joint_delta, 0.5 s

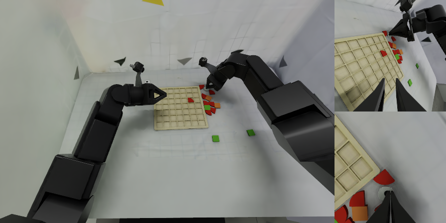R joints -41 16 28 -48 -23 45 61, 664 -163 18, 19 27 -94, 82 -58 0, 1. L joints 11 -11 -15 94 60 -4 -63, 541 45 117, 36 -80 -48, -40 -60 69, 16. Torso joints 60. Base. Camera 220 24 555, 50 0 -87, 0 -100 0

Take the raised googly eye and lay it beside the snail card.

R501500493473479499537540 L518493480461504447513501 B500500500
